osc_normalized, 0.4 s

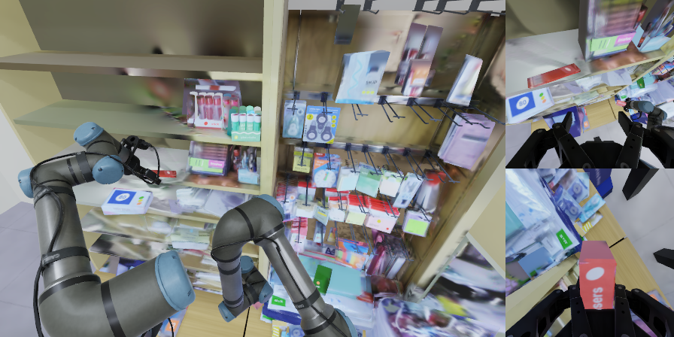R 407 -38 355, 14 -3 -99, -86 50 -14, 48. L 389 355 1010, 50 -14 -86, -21 -98 4, 88. Camera -254 -230 1586, 80 21 -56, 26 -97 0

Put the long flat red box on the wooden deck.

[0.035, 0.062, -0.748, 0.034, 0.096, -0.204, 0.82, 0.280, 0.264, -0.178, -0.272, -0.275, -0.741, -1.00]
